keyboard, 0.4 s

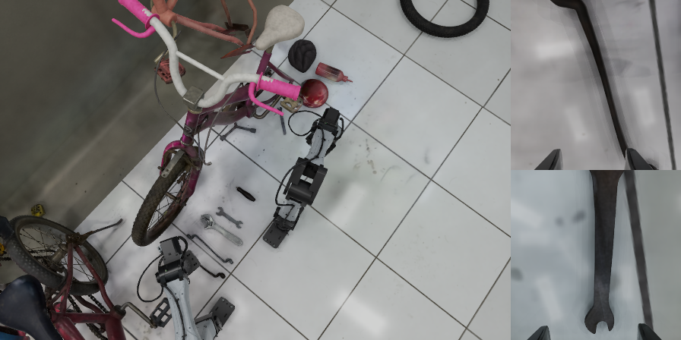R 240 1358 419, 10 99 6, 67 -2 -74, 41. L -259 1301 -35, -4 100 6, 78 -1 62, 30. Camera 1420, -1 97 23, 100 1 0

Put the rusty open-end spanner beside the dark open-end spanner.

R> d5 f9 w3 e1 x1
